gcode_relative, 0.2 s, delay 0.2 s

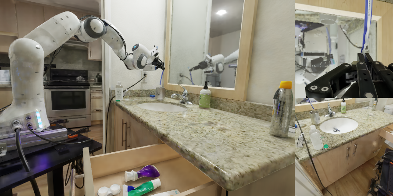R 917 -153 279, 90 -16 -39, 17 98 -1, 7. Camera -207 -820 192, 80 59 -14, 60 -80 3

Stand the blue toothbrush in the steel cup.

G91 G1 X-1.7 Y2.3 Z-17.2 A0.4 B1.6 C0.0 S0.5
